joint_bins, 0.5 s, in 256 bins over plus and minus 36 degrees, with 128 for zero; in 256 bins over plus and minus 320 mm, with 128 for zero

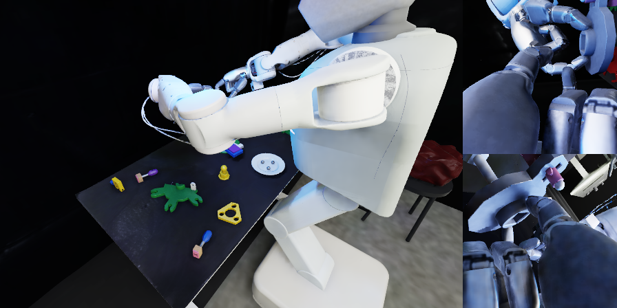R joints 107 -38 -28 96 -53 -13 -14, 507 9 238, 1 61 -79, -100 -2 -2, 31, tips -48 -74 201, -47 -118 202, -26 -75 100, -5 -78 93, 13 -85 83. L joints 81 -37 11 61 -23 45 -15, 524 63 280, -48 -86 -17, 69 -26 -67, 22, tips -42 80 195, -42 110 195, -25 77 99, -4 79 94, 15 84 84. Camera -80 660 622, 51 -60 -62, -77 -64 0

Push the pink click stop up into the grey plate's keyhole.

125 129 127 126 127 126 129 0 128 128 128 128 128 128 128 128 128 128 128 128 128 128 128 128 128 128 128 128 128 128 66 128 128 128 128 128 128 128 128 128 128 128 128 128 128 128
